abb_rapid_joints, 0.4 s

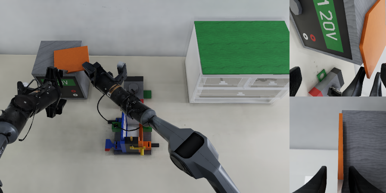R joints 44 150 -123 -7 -24 96, 513 214 196, 68 73 2, 1 2 -100, 26. L joints 4 90 -55 -50 18 -29, 430 288 199, 75 -16 -64, 62 -15 77, 99. Camera 4 4 865, 51 0 -86, 1 -100 0
T_ROB_R: MoveAbsJ [43.5,149.7,-122.8,-6.5,-24.3,95.8], vmax, fine, tool0;
T_ROB_R: g_MoveTo 25.9;
T_ROB_L: MoveAbsJ [4.5,89.8,-55.2,-50.1,18.2,-28.5], vmax, fine, tool0;
T_ROB_L: g_MoveTo 99.4;

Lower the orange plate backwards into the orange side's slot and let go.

T_ROB_R: MoveAbsJ [43.6,153.7,-131.2,-8.1,-18.8,97.4], vmax, fine, tool0;
T_ROB_R: g_MoveTo 26.4;
T_ROB_L: g_MoveTo 99.2;
